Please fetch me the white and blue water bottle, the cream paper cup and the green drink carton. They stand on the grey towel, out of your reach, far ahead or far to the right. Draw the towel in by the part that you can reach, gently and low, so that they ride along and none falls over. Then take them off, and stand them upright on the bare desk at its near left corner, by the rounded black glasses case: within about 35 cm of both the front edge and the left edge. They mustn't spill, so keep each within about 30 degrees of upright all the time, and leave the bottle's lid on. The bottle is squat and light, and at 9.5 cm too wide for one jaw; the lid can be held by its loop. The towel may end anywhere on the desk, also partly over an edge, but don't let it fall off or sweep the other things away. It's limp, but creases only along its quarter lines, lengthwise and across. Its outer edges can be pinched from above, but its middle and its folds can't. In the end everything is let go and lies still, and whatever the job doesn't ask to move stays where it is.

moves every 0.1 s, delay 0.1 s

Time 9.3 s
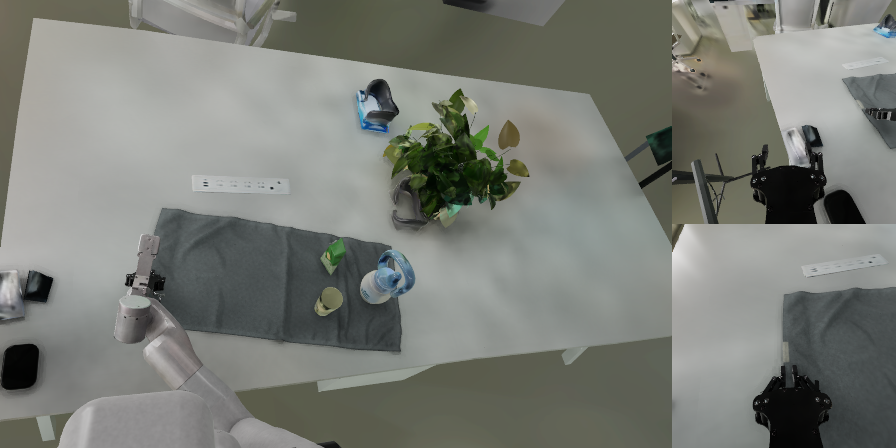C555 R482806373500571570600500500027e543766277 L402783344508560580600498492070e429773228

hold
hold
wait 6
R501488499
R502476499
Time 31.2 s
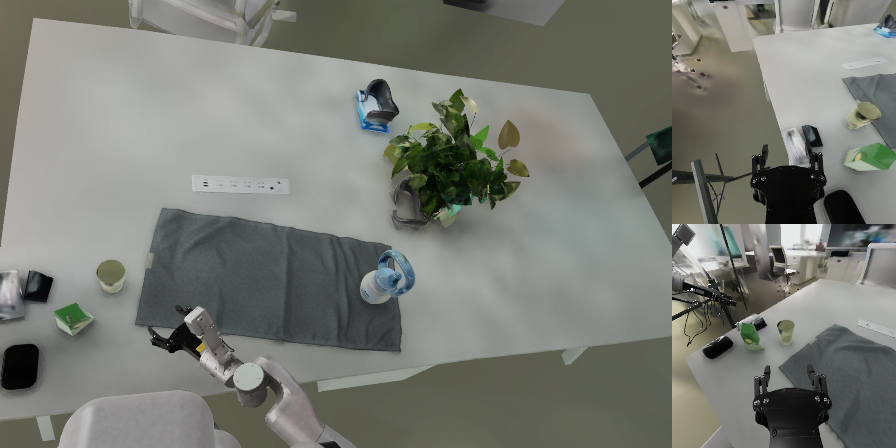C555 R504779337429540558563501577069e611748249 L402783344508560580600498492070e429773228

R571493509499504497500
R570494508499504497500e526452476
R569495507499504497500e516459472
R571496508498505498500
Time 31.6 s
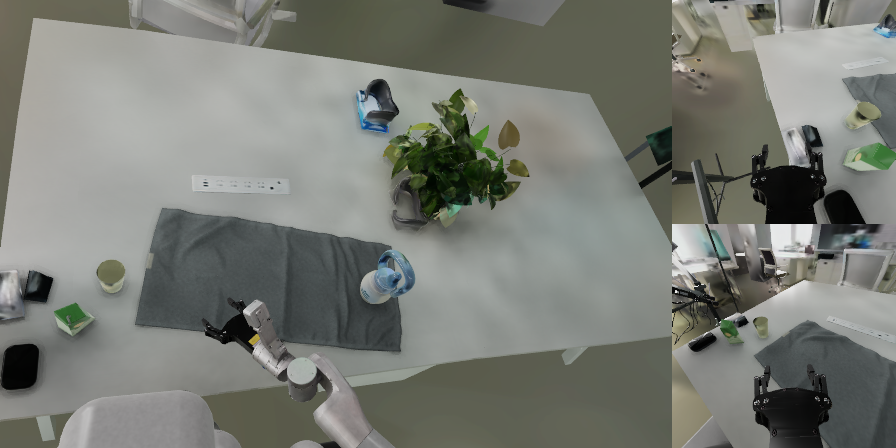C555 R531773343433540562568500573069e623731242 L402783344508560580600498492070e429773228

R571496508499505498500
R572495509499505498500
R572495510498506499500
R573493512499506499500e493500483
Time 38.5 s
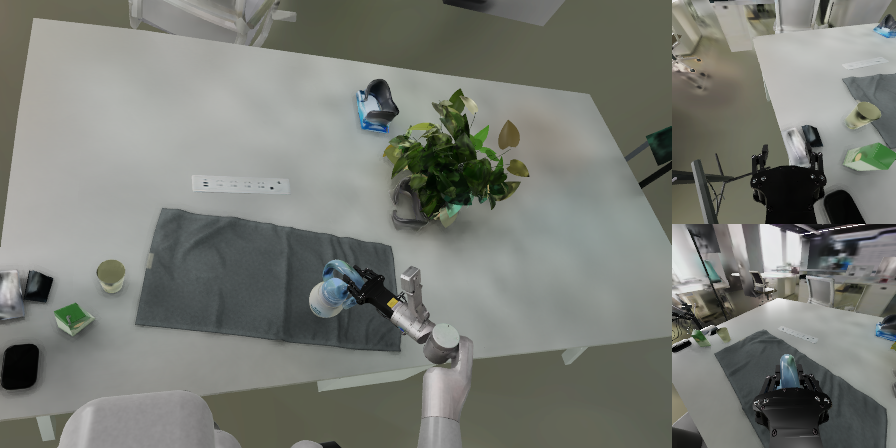C555 R591748364428529563566499575031e626725244 L402783344508560580600498492070e429773228

R438502474500486500490
R438503474499486500490
R439502474499486500490
R438501474499486500490e498506503
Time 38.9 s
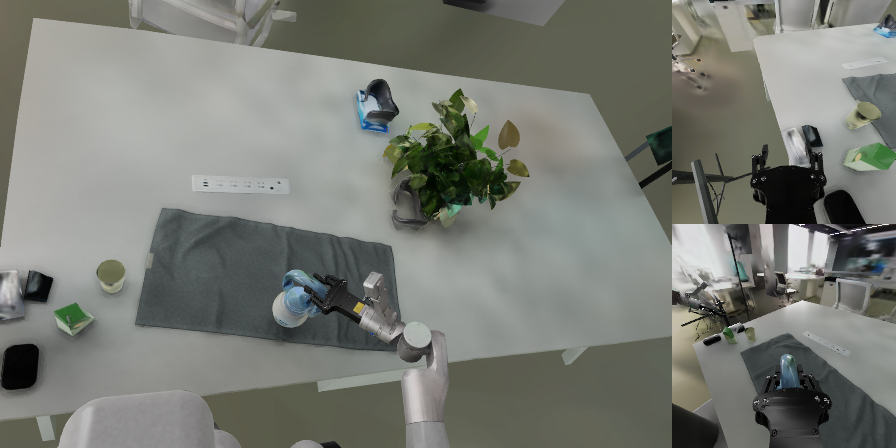C555 R566749354417529548550499587031e626726243 L402783344508560580600498492070e429773228

R438501474500486499490e499506507
R438497475501486500490
R438498475500486500490
R438499475500486500490
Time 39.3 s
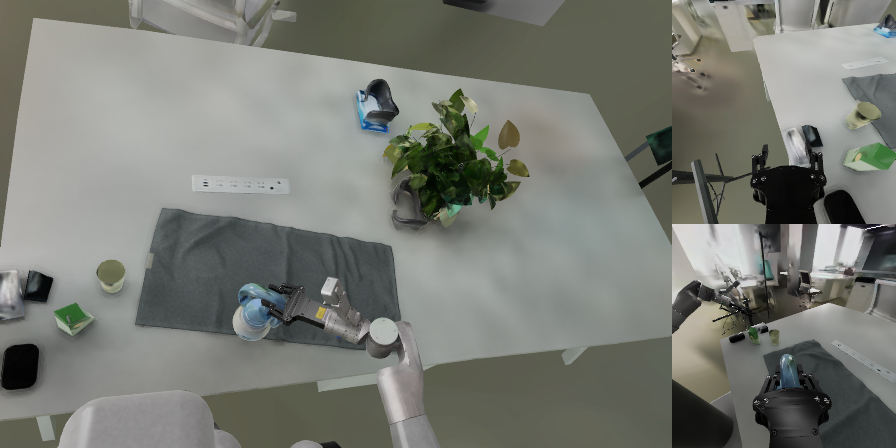C555 R542749343410529532533500594031e626726248 L402783344508560580600498492070e429773228

R438499474500485500490
R438497474501485500490e502499534
R439497475501485500490e497508538
R438494476502485500490
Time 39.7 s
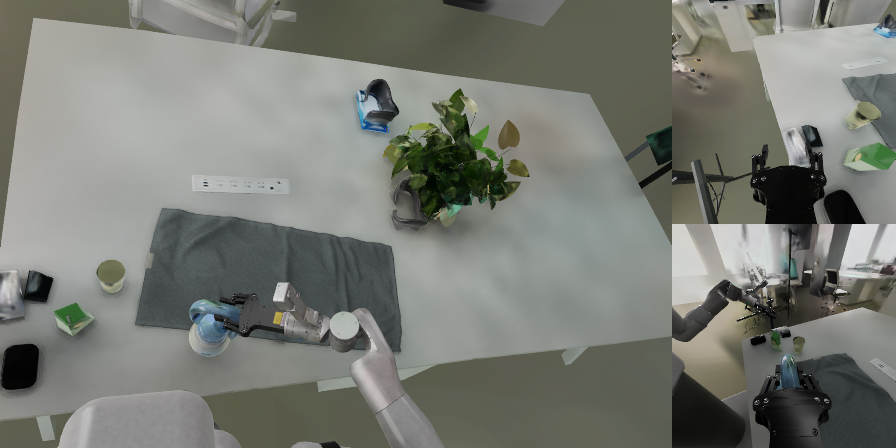C555 R517750332405530512513502599031e626727260 L402783344508560580600498492070e429773228

R438493477503486500490
R437489478503486502490
R436489478502486502490
R444491481502485502490
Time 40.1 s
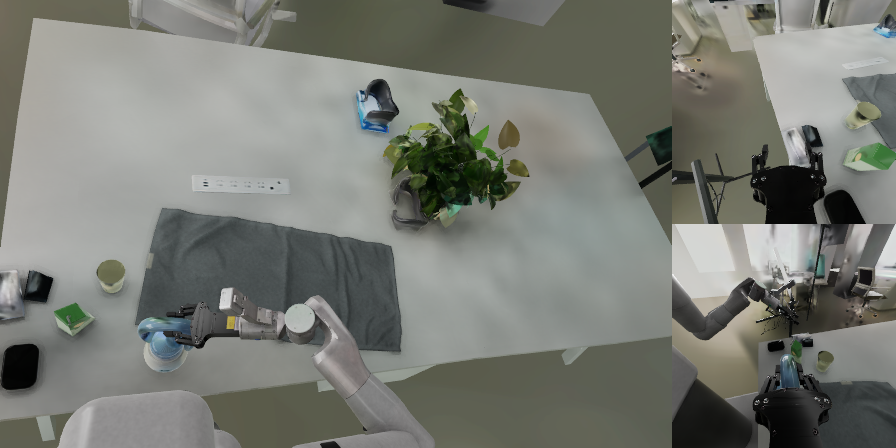C555 R493751322405531494494501600031e617738274 L402783344508560580600498492070e429773228

R452493483501484503490
R462504488501491502490
R468512490
R483520492e485515496
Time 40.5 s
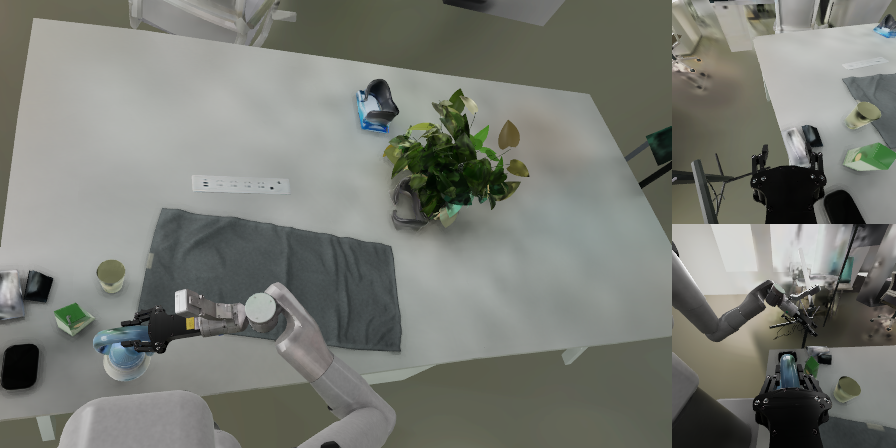C555 R478753316406530482481499598031e605748284 L402783344508560580600498492070e429773228

R494523496e492511492
R499520498
R499514498
R499507498499500500539
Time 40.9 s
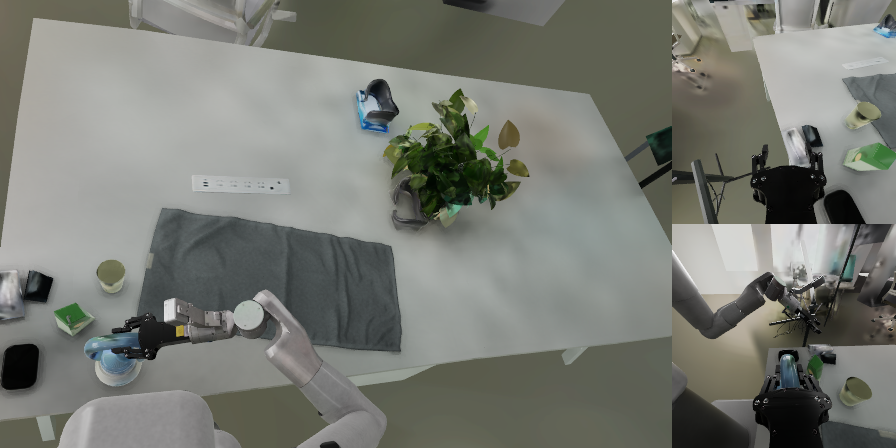C555 R476760315406529482480499598031e603751282 L402783344508560580600498492070e429773228

R499503498499500500539
R499501498500500500534
R500501499500500500514
hold
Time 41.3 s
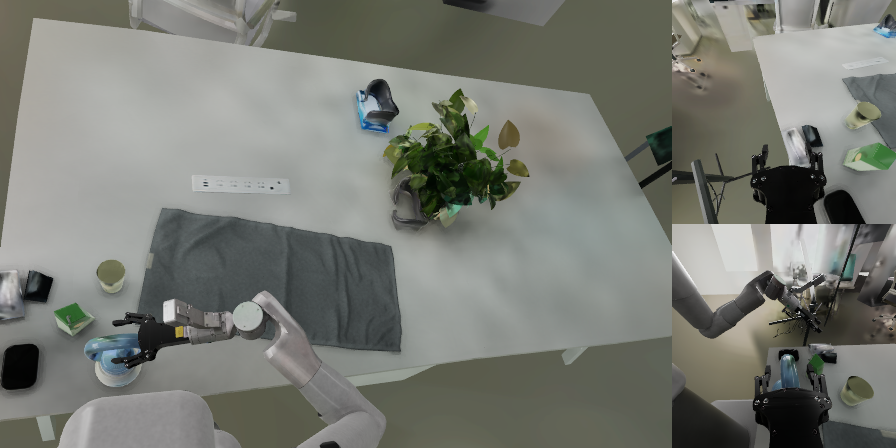C555 R476760315406529482481499598069e603751282 L402783344508560580600498492070e429773228

hold
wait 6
R511493502
R521486503
R533479507
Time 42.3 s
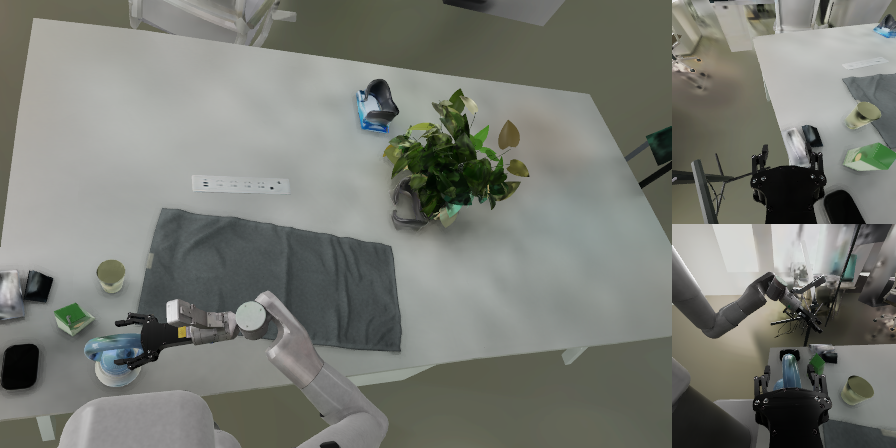C555 R480757315406528481480499598069e606748281 L402783344508560580600498492070e429773228

R539476508
R544472510
R546470509
R538475508
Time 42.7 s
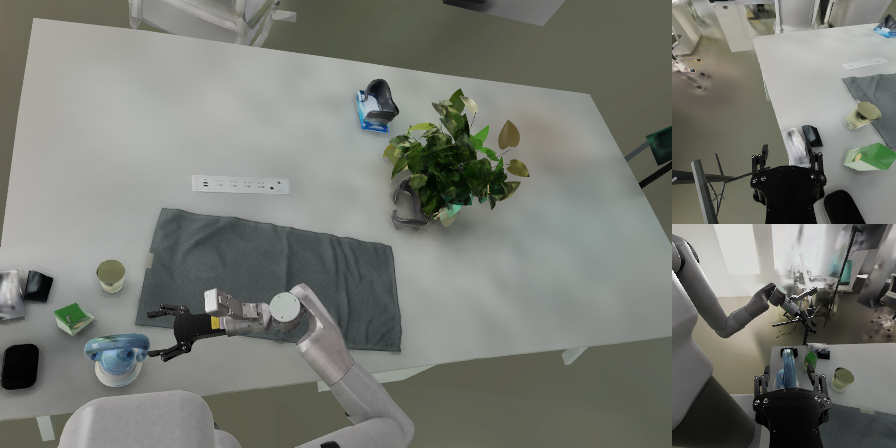C555 R497745318406528481480499598069e615740278 L402783344508560580600498492070e429773228

R529482507e513483493
R515491503e505494496
R504498502
hold
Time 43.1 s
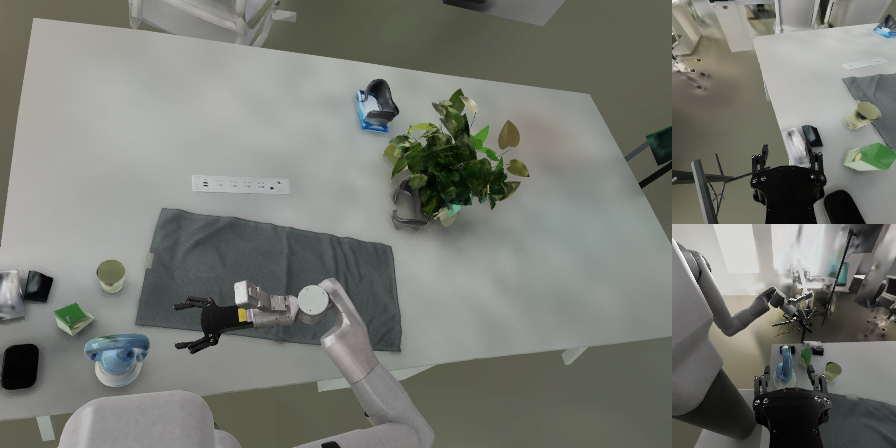C555 R504741320406529482480499598069e620734276 L402783344508560580600498492070e429773228

hold
hold
hold
hold
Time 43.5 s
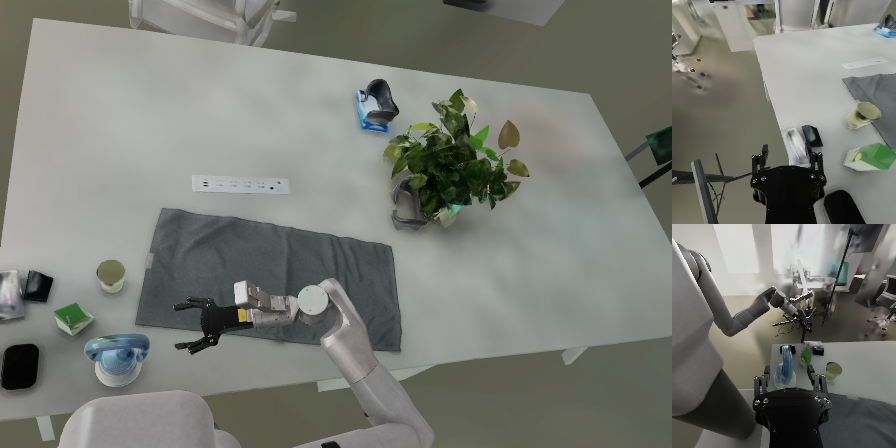C555 R504741320406529482480499598069e620734276 L402783344508560580600498492070e429773228

hold
hold
hold
hold
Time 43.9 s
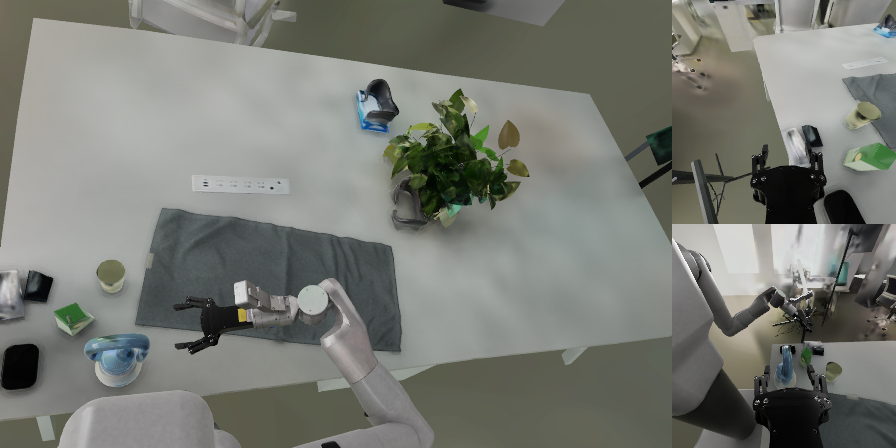C555 R504741320406529482480499598069e620734276 L402783344508560580600498492070e429773228

hold
hold
hold
hold
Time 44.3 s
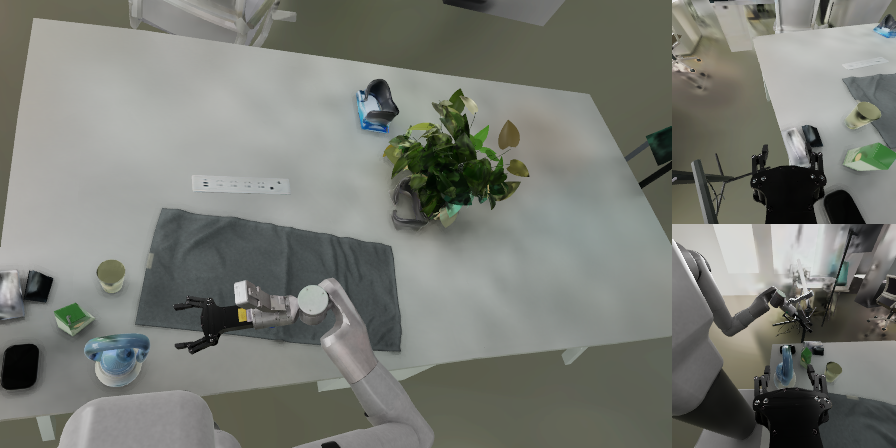C555 R504741320406529482481499598069e620734276 L402783344508560580600498492070e429773228

done
